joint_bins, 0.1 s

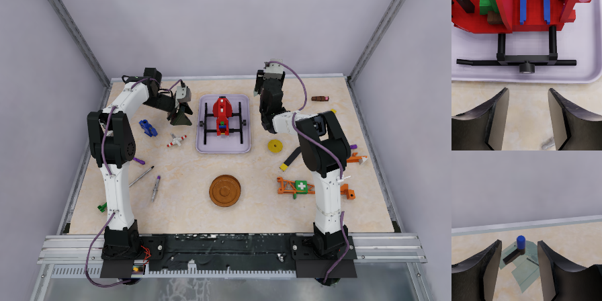R joints 20 126 79 48 27 -1, 604 -165 160, 99 -12 1, -12 -99 0, 45. L joints -5 134 114 -59 56 80, 474 145 82, 3 -84 -54, -100 -2 -3, 48. Camera -114 -18 855, 49 2 -87, 0 -100 -2

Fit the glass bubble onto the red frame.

128 129 129 128 129 128 129 128 128 128 128 128 128 141
